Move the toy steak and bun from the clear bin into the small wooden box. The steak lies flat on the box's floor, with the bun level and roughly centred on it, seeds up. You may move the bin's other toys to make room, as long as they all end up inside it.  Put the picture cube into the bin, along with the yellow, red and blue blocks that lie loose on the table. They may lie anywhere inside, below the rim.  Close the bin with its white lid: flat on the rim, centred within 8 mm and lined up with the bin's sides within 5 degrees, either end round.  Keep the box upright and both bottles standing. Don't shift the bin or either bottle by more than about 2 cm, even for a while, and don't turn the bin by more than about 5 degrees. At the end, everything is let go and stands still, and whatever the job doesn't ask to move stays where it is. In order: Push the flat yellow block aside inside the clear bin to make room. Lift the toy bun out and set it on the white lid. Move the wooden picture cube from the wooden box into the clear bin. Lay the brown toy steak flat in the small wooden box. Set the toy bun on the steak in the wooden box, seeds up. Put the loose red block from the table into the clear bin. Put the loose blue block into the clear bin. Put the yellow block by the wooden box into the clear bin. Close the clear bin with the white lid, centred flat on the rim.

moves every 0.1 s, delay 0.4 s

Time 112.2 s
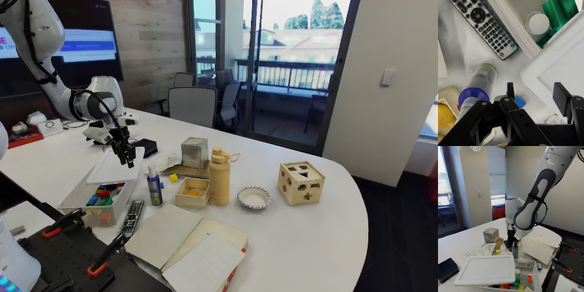C525 R407612441503600499423503564049e384464365

R521573534498519501500
R509569519497510500500
R502548511498504500500
R501529509
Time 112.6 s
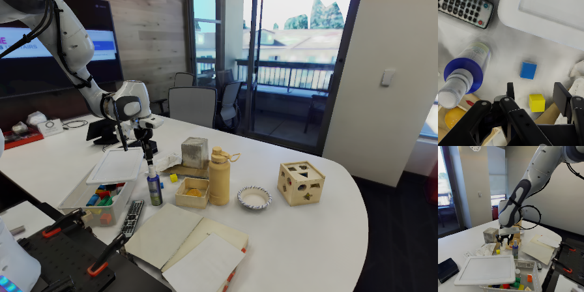C525 R423621458500600502459498591049e388476378

R501514509
R501507508
R501505507
R500506505
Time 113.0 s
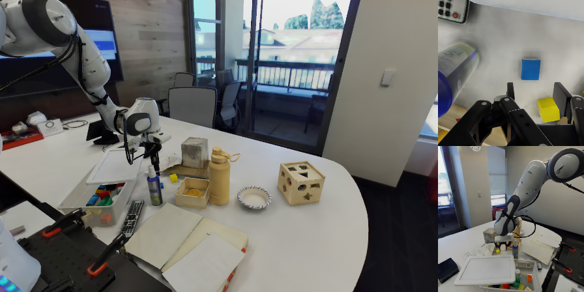C525 R427638462499600499471500596049e391490388

R500507503
R500507501
R501505501
R501502501
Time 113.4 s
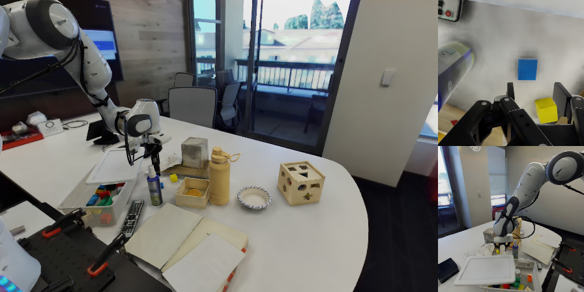C525 R427638464499600500471500596049e391491389

hold
hold
hold
R500499498
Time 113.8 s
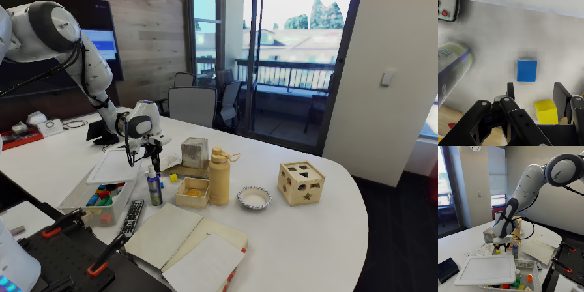C525 R427640465500600500471500596049e391493390

R500499498
R500499498
R500499498
R500499498
R500499498
R501512500
R501525503
R501535503
R500541505
R500539506
R500533507
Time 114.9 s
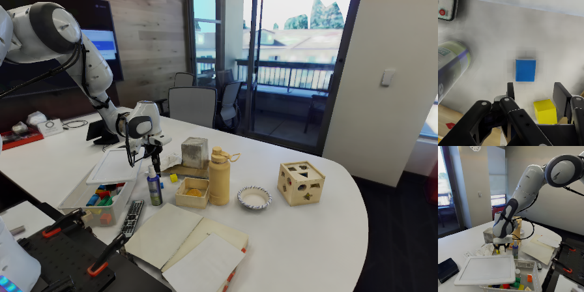C525 R427641465500600500471500596049e391494390

R500526507
R500520507
R499515506
R498512504
